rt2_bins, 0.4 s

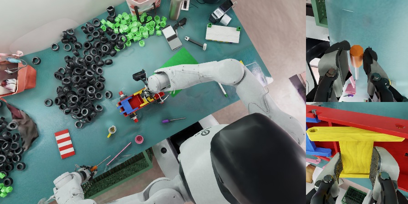R 395 131 102, -2 41 -91, 1 -91 -41, 40. L 157 623 58, -10 -18 -98, 98 17 -13, 18. Camera 296 130 1265, 4 -2 -100, -48 -88 0

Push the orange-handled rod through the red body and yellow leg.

0 128 128 128 128 128 128 255 115 126 136 125 153 77 255
